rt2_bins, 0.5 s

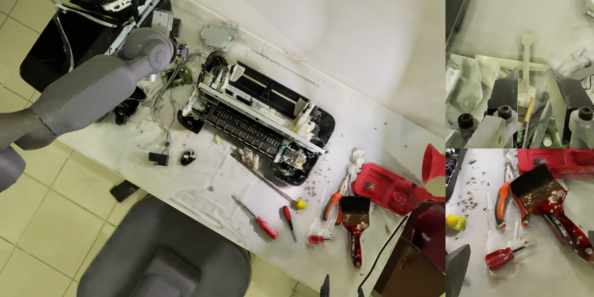R 295 -339 164, 78 20 -60, 24 -97 0, 88. L 574 401 46, 38 16 -91, 38 -92 0, 21. Camera 360 93 928, 4 3 -100, 58 -81 1

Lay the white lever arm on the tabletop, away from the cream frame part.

0 128 128 128 128 128 128 0 131 128 124 128 128 128 196
